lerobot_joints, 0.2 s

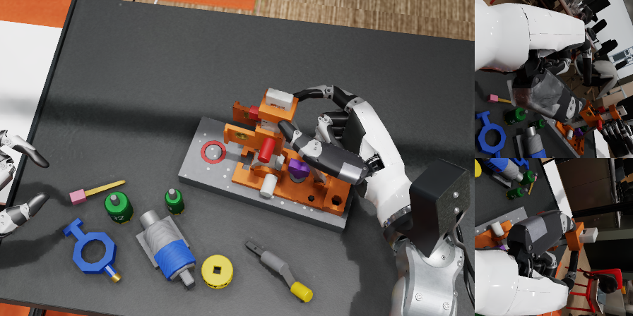R joints -30 -11 -10 28 8 0 37, 404 -45 200, 19 97 13, 98 -18 -11, 29, tips 11 81 183, 0 126 182, -11 82 116, -28 85 117, -46 87 119. L joints -16 69 -57 36 -79 -75 -33, 280 189 220, 21 -97 -9, -91 -16 -37, 24, tips 6 -83 183, -4 -125 180, -16 -84 118, -33 -83 117, -51 -87 118. Camera 93 -33 765, 40 6 -91, 14 -99 0
{"right_j1.pos": -30.5, "right_j2.pos": -10.8, "right_j3.pos": -10.2, "right_j4.pos": 28.5, "right_j5.pos": 8.3, "right_j6.pos": 0.3, "right_j7.pos": 36.7, "right_grip.pos": 31, "right_thumb_x.pos": 10.5, "right_thumb_y.pos": 80.9, "right_thumb_z.pos": 183.4, "right_index_x.pos": -0.3, "right_index_y.pos": 125.9, "right_index_z.pos": 182.5, "right_middle_x.pos": -10.7, "right_middle_y.pos": 82.2, "right_middle_z.pos": 116.2, "right_ring_x.pos": -28.1, "right_ring_y.pos": 84.6, "right_ring_z.pos": 116.9, "right_little_x.pos": -46.0, "right_little_y.pos": 86.9, "right_little_z.pos": 118.8, "left_j1.pos": -16.4, "left_j2.pos": 68.5, "left_j3.pos": -57.4, "left_j4.pos": 36.1, "left_j5.pos": -79.5, "left_j6.pos": -75.0, "left_j7.pos": -33.0, "left_grip.pos": 25, "left_thumb_x.pos": 5.9, "left_thumb_y.pos": -82.7, "left_thumb_z.pos": 183.2, "left_index_x.pos": -4.1, "left_index_y.pos": -124.8, "left_index_z.pos": 180.0, "left_middle_x.pos": -15.7, "left_middle_y.pos": -83.5, "left_middle_z.pos": 118.1, "left_ring_x.pos": -33.0, "left_ring_y.pos": -83.1, "left_ring_z.pos": 116.6, "left_little_x.pos": -50.8, "left_little_y.pos": -86.7, "left_little_z.pos": 117.7}

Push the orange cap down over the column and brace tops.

{"right_j1.pos": -30.6, "right_j2.pos": -10.9, "right_j3.pos": -10.2, "right_j4.pos": 28.6, "right_j5.pos": 8.3, "right_j6.pos": 0.5, "right_j7.pos": 36.9, "right_grip.pos": 37, "right_thumb_x.pos": 10.5, "right_thumb_y.pos": 80.5, "right_thumb_z.pos": 183.5, "right_index_x.pos": -0.3, "right_index_y.pos": 125.5, "right_index_z.pos": 182.4, "right_middle_x.pos": -10.7, "right_middle_y.pos": 82.2, "right_middle_z.pos": 116.2, "right_ring_x.pos": -28.0, "right_ring_y.pos": 84.6, "right_ring_z.pos": 116.9, "right_little_x.pos": -46.0, "right_little_y.pos": 86.9, "right_little_z.pos": 118.8, "left_j1.pos": -16.4, "left_j2.pos": 68.5, "left_j3.pos": -57.4, "left_j4.pos": 36.1, "left_j5.pos": -79.5, "left_j6.pos": -75.0, "left_j7.pos": -33.0, "left_grip.pos": 29, "left_thumb_x.pos": 5.9, "left_thumb_y.pos": -83.3, "left_thumb_z.pos": 183.0, "left_index_x.pos": -4.1, "left_index_y.pos": -124.6, "left_index_z.pos": 180.0, "left_middle_x.pos": -15.6, "left_middle_y.pos": -83.6, "left_middle_z.pos": 117.9, "left_ring_x.pos": -33.0, "left_ring_y.pos": -83.1, "left_ring_z.pos": 116.6, "left_little_x.pos": -50.8, "left_little_y.pos": -86.7, "left_little_z.pos": 117.7}
